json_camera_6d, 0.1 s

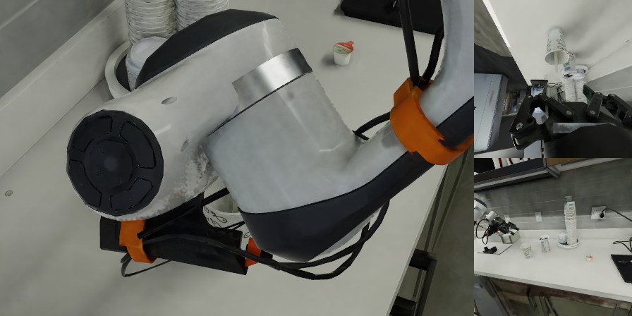R -26 -18 808, 16 -6 99, -98 -15 15, 84. Camera 751, -1 -75 -66
{"arm": {"position": [-0.026, -0.018, 0.808], "rotation": [-0.141, 0.987, 0.081, -0.977, -0.152, 0.151], "gripper": 0.084}}

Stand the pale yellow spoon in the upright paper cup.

{"arm": {"position": [-0.015, -0.018, 0.804], "rotation": [-0.135, 0.987, 0.092, -0.973, -0.149, 0.177], "gripper": 0.084}}
